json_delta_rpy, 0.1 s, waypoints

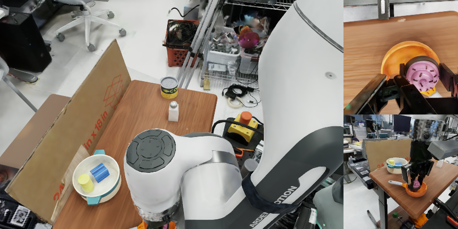R 424 199 46, -1 0 -100, -1 100 0, 50. Camera 334 362 683, 22 -60 -77, -94 -35 0

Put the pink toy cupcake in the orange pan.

{"arm": {"position": {"x": -0.2, "y": 0.2, "z": -3.2}, "rotation": {"roll": -0.1, "pitch": -0.3, "yaw": -1.1}, "grip": 0.12}}
